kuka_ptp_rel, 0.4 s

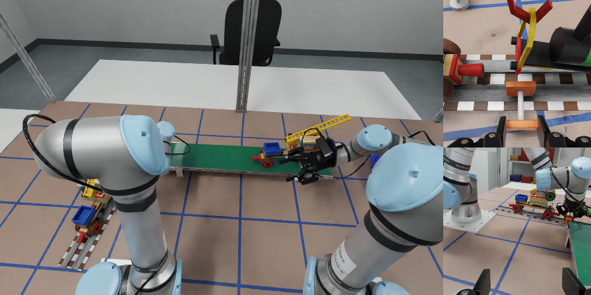R joints 70 -82 114 -62 -37 200, 404 -147 221, -21 93 -31, 97 25 8, 72. L joints -80 -110 -122 -26 122 -70, 520 465 52, 7 54 -84, 99 -13 0, 35. Camera -110 57 897, 67 3 -74, 6 -100 1

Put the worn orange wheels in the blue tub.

R: GRIP(72.1)
L: PTP_REL {A1 -1.10, A2 1.10, A3 0.19, A4 -1.98, A5 0.21, A6 -1.28}
L: GRIP(0.1)
